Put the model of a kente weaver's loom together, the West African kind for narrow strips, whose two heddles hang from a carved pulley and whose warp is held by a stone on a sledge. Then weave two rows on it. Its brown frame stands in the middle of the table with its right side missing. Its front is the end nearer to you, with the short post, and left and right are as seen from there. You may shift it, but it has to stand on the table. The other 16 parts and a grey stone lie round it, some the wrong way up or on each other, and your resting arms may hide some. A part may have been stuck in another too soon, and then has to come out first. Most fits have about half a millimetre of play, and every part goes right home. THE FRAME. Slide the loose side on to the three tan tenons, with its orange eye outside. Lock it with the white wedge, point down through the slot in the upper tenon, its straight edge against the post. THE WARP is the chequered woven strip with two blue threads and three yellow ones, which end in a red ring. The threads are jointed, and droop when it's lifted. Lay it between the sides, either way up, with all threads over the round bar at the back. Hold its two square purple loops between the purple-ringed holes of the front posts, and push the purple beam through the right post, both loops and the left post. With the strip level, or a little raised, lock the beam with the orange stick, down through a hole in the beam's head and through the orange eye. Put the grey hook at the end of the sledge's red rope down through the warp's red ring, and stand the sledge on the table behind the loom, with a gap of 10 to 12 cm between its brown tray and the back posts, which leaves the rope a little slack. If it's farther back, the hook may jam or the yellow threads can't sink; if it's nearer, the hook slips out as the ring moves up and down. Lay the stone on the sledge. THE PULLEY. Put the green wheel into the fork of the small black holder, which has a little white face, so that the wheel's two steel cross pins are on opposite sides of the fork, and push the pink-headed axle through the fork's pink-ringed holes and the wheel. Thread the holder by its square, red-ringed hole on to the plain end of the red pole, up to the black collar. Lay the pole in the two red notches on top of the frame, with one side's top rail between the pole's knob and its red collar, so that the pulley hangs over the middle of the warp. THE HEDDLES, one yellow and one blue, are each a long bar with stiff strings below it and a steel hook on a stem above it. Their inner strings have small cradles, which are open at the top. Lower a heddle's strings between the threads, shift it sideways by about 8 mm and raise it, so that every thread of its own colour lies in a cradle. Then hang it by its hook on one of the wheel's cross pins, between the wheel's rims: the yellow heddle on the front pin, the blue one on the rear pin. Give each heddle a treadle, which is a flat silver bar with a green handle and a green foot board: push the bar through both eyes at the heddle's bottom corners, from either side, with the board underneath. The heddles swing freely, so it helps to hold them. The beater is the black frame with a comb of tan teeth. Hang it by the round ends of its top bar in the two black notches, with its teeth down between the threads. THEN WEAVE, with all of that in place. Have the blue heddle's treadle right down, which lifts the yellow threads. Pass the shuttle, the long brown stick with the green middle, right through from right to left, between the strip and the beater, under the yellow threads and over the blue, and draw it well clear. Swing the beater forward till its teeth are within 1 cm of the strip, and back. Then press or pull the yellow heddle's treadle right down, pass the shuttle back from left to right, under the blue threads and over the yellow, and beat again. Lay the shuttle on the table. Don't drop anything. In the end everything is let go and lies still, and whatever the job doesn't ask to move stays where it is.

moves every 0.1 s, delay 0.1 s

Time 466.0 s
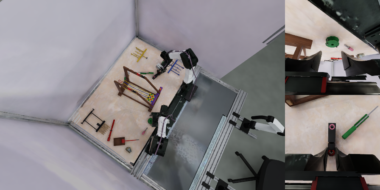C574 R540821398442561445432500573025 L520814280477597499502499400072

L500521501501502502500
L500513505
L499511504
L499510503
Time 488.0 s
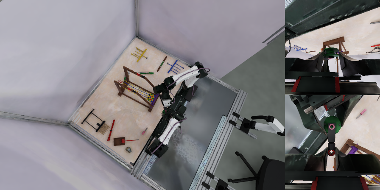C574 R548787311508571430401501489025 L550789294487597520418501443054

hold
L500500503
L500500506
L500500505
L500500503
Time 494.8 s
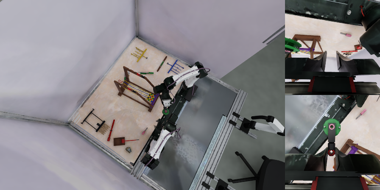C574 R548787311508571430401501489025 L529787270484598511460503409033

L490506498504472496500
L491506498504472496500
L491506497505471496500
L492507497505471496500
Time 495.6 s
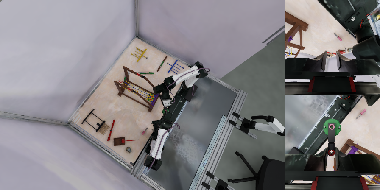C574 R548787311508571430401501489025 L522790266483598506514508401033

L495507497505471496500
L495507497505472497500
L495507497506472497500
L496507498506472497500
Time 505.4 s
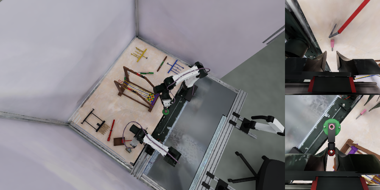C574 R548787311508571430401501489025 L503812251495600494423500564033

hold
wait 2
L499508499
L499515498
L499520498
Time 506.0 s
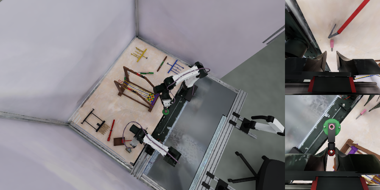C574 R548787311508571430401501489025 L503813252494600494423499563033

L497519499
L495515501
L494509502
L494507501
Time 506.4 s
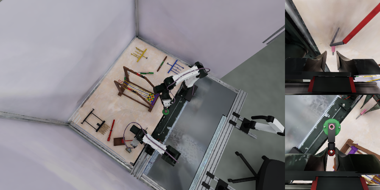C574 R548787311508571430401501489025 L504819251496600493422501563033

L495507500
L497509499
L498510499
L497510499
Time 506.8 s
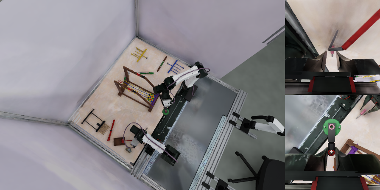C574 R548787311508571430401501489025 L503822251495600494422500563033

L496506500
L496503500
L497501500
L498500499
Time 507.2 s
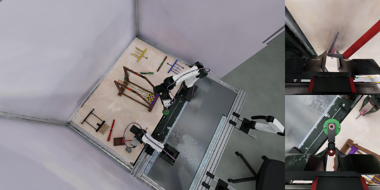C574 R548787311508571430401501489025 L503824251495600494422500563033

L499500498
L499500498
L499500498
L499500498
L499500498
L499500498
L499500498
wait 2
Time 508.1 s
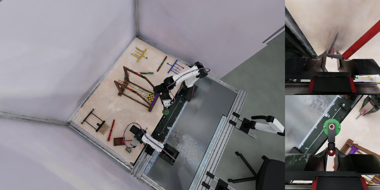C574 R548787311508571430401501489025 L503824251495600493422500562033

L500500499500501500467
L500500500500501500467
L500500500500501500480
L501500500500501500486
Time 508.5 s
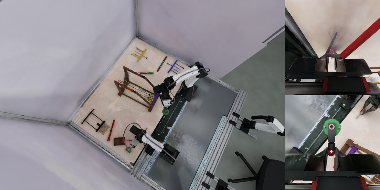C574 R548787311508571430401501489025 L502824251495600493422500562014

L501500500500501500487
L501500500500501500487
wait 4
L500486503
L499472506
L497463509500503502490
L495459511499505503490
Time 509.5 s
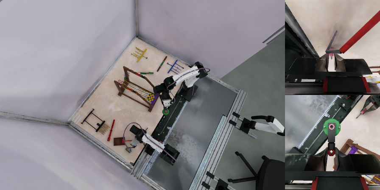C574 R548787311508571430401501489025 L502821252494600494423500564014

L497469509498509505490
L500478507496512506490
L499484507496516510490
L495485509497518512490
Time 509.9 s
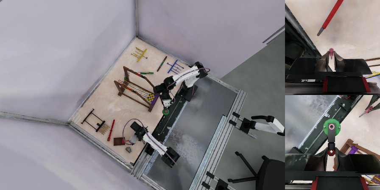C574 R548787311508571430401501489025 L501813255488599494432496573014

L492485512498520515490
L490484514498521515490
L490483516499522516490
L489482518501521517490
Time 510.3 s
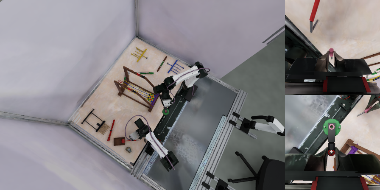C574 R548787311508571430401501489025 L502812257478597493448494585014

L489481521502521518490
L489479524503521519490
L490478525504521519490
L491476527505521519490
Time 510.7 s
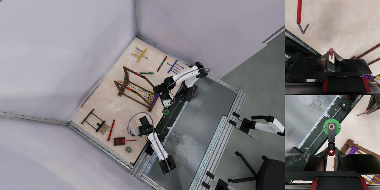C574 R548787311508571430401501489025 L502809261463593500474490596014

L492474528506521519490
L495473529506521519490
L497471530507521519490
L499470531508521519490
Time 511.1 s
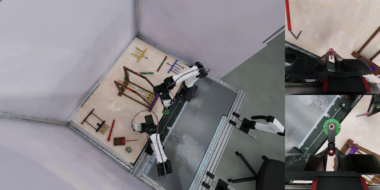C574 R548787311508571430401501489025 L503806266451586512500486599014

L500467531510520519490
L502466531511520519490
L505464531512519518490
L508462531513519518490
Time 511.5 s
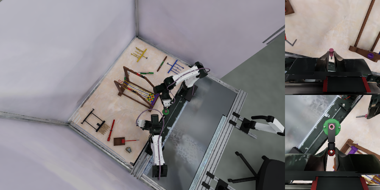C574 R548787311508571430401501489025 L505801272444577529526484595014

L511460531514519518490
L513459530515518517490
L516457528516518516490
L518455527517517515490
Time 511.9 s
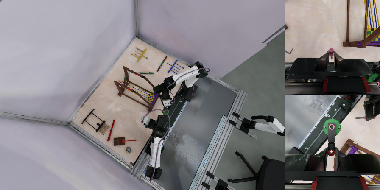C574 R548787311508571430401501489025 L511794278442566549551482584014

L521452524518517515490
L523451522519517514490
L525449518520516512490
L526448515521516511490
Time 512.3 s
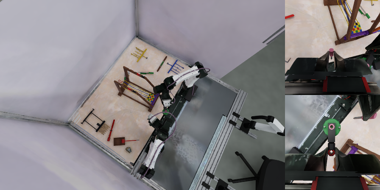C574 R548787311508571430401501489025 L519786283449552569572482567014

L528445511522515509490
L529444508523515508490
L529445504522515506490
L528446501522514505490
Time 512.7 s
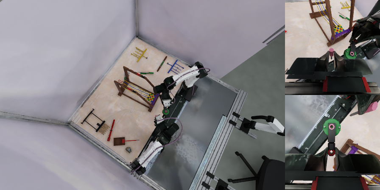C574 R548787311508571430401501489025 L529776285462535586587482545014

L526452502518515504490
L525456505515515505490
L522463512512515507490
L521471516510516511490
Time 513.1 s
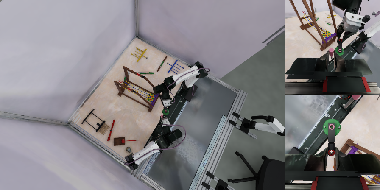C574 R548787311508571430401501489025 L538765285479519596595483525014

L522476519510517513490
L522473520511518512490
L522475519512516509490
L521477518511514506490
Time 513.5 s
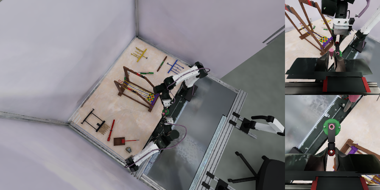C574 R548787311508571430401501489025 L541762289488512599599497512014

L520484516509511502490
L518488515507508499490
L517493513506506497490
L514494510505505497490
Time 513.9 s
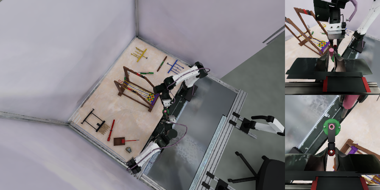C574 R548787311508571430401501489025 L544761293494506600600503505014

L512493508505504496490
L511492508504504495490
L511493509504503495490
L511496510503503495490
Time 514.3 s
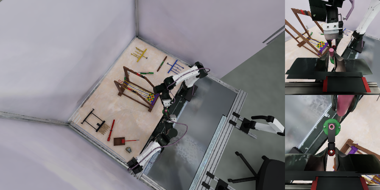C574 R548787311508571430401501489025 L546762295496505600600503504014

L511496508504503495490
L509493506504503495490
L508491504504503495490
L507489504504503495490
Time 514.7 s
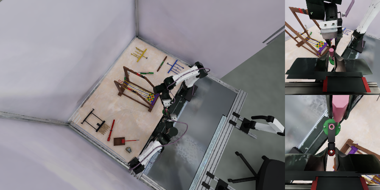C574 R548787311508571430401501489025 L547764296496506600600504504014

L507489504504503495490
L507490504504503495490
L507490503503503496490
L507491503503503496490
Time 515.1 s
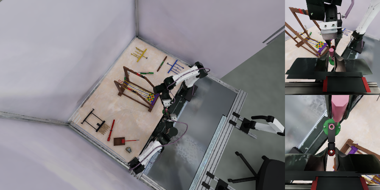C574 R548787311508571430401501489025 L547763297496505600600503504014

L507491503503503496490
L507491503503503496490
L507491503503503496490
L506491503503503496490
L506491503503503496490
L506492503503502496490
L505492502503502497490
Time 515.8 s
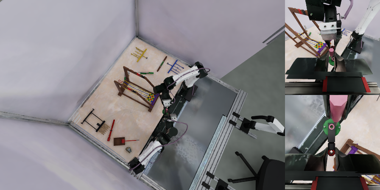C574 R548787311508571430401501489025 L547763297497505600600502503015

L505492502502502497490
L504493502502502497490
L504493502502502497490
L504493502502501497490
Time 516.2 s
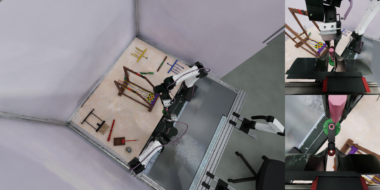C574 R548787311508571430401501489025 L547763297497504600600502503015

L504493502502501497490
L504493502502501497490
L504493501502501497490
L504492501502501497490
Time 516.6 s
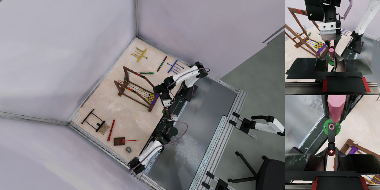C574 R548787311508571430401501489025 L548763297497505600600502502015

L503492501502501497490
L503492502502501497490
L503492502503501497490
L503492501503501497490
L504492501502501497490
L503493501502501497490
L503493501502501497490
L503493501502501497490
L503493501502501497490
L503493501502501497490
L503493501502501497490
L503493501502501497490
L503493501502501497490
L503493501502501497490
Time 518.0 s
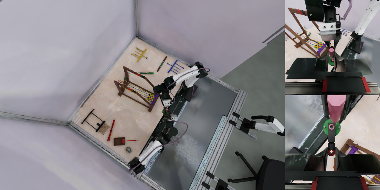C574 R548787311508571430401501489025 L548763297497504600600502502015

L503494501502501498490
L503495501
L502496501
L502497501
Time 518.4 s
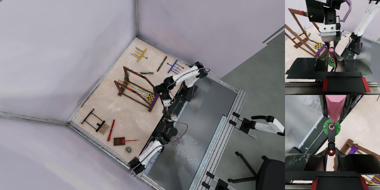C574 R548787311508571430401501489025 L548762297498503600600500502015

L502498500
L502498500
L502498500
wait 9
L501500500
L501502499501501499490
L502503499
L502505498501502499490
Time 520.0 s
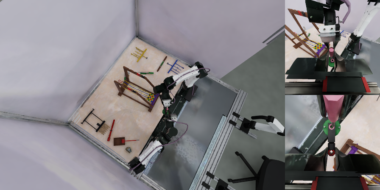C574 R548787311508571430401501489025 L548761298498502600600499502015

L502509498
L503512497501502500490
L502513497
L501511497
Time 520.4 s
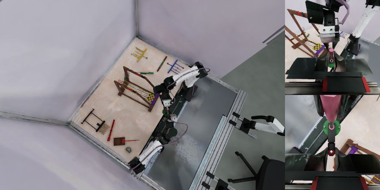C574 R548787311508571430401501489025 L549761297499500600600497501015

L500507498
L499507498
L499508498
L499509498
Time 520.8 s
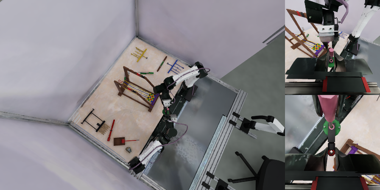C574 R548787311508571430401501489025 L549761297500499600600497500015

L499509498
L499509498
L500508498
L500506499
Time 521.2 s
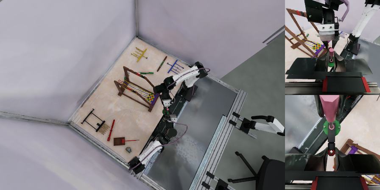C574 R548787311508571430401501489025 L549763297500500600600497500015

L500503499
hold
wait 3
L500503500
L499504500
